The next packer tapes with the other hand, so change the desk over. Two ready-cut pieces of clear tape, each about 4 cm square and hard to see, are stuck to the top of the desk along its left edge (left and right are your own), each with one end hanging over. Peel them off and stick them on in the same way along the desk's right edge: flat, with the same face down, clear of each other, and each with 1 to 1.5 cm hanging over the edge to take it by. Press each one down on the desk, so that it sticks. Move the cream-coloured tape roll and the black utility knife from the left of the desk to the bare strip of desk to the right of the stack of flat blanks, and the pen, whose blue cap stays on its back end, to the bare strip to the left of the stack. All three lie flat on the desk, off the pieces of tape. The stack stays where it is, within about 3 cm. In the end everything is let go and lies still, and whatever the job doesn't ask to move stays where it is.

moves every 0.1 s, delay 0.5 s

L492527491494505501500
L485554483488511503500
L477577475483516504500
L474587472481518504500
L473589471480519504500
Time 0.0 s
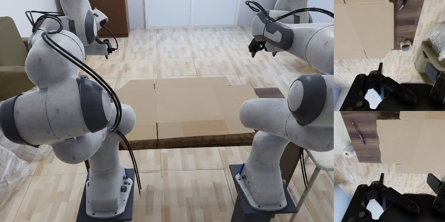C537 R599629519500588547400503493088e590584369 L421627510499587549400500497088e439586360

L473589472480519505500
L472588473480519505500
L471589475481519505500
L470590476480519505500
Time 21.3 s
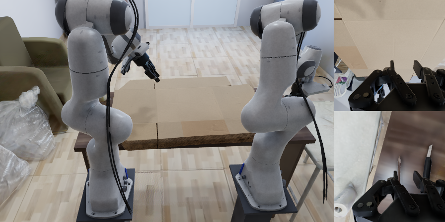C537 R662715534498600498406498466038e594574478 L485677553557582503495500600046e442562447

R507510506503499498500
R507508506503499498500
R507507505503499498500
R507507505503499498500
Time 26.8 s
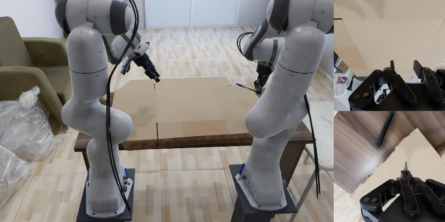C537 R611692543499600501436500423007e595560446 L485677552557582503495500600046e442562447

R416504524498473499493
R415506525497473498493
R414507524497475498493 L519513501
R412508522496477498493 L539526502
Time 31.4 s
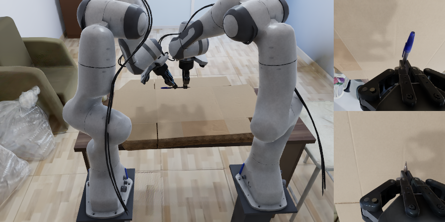C537 R520691555500600501505501400008e565568460 L508690554557582503495499600008e453568457

R509511501498500498507 L498499500
R507508503 L498499500
R505506504 L498499500
R502504504 L498499500
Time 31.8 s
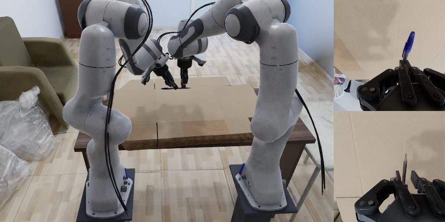C537 R517689554498600502505502400033e566568459 L508691554557582503496500600008e453568458

R500502504 L498499500
R498500504 L498499499
R498498503 L498499499
R498498502 L499499499
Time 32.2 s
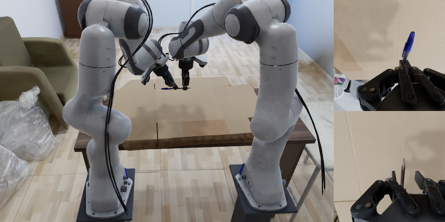C537 R519691553499600500504500400045e566568460 L508691554557582503495500600008e453568458

R504484501 L493501499
R509470500 L488504499
R516468500500500508500 L461504493500491500493
R522471498500500515500 L438502487500482500493
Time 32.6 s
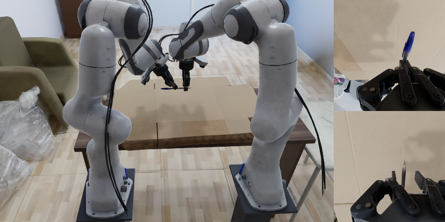C537 R520692554500600500505500400045e565568460 L508691554557582503495500600008e453568458

R527477495499501520500 L420499480500475500493
R531483492499501523500 L412494474500472499493
R530486491500500524500 L412490471501471499493
R528487490501500524500 L414489470501470498493
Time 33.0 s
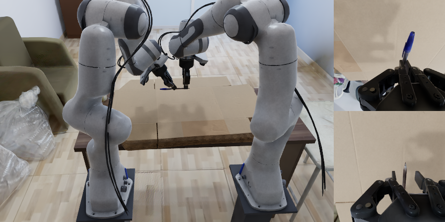C537 R520689556500600500505500400045e566568460 L506692554557582504493500600008e452568457

R526487491502501524500 L416490470502470499493
R526487490501501523500 L417491471501470499493
R526486489500500523500 L418491472501471499493
R526486489500500523500 L418491474501470498493
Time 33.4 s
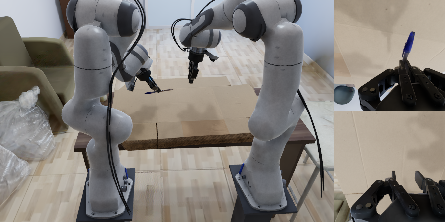C537 R527682557481598497505498400045e573565458 L482695552553583518468501595008e446565452

R518489490500500517500 L418490477502470498493
R510493490500501510500 L418491478502469498493
R502496489500501504500 L424495481502471498493
R497497489 L429499483502473498493
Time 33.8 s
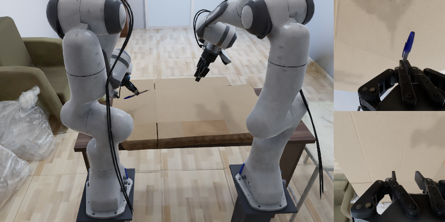C537 R535679558458590497505499400045e579563456 L453695545544583534438500579008e438561441

R498498489 L443511487502478499493
R498498489 L453521491501483500493
R499498490 L469538497500490501493
R500498493 L480553502499495502493
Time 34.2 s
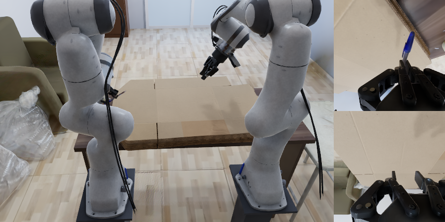C537 R541677558444582497505500400045e582563456 L426694537530583547416500555008e432559434

R500499497 L488564508
L491571513
R501502503 L491561515
R502503504 L490549516
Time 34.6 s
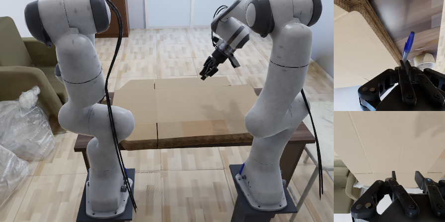C537 R540676557443582497505500400045e583563456 L409698531520582554405501532008e430559434

R501503504 L491532516
R501502503 L493520516
R501502503 L495511515503502500493
R501502502 L497506514503502500493
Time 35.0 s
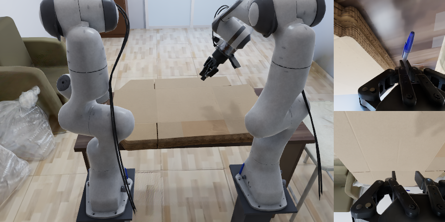C537 R540675554442581496505499400045e584562454 L407713528517582554404502528008e433563449

R501502502 L497503513503501500493
R501502502 L498502512503501500493
R500502501 L499501512503502500529
L499501512503502500529
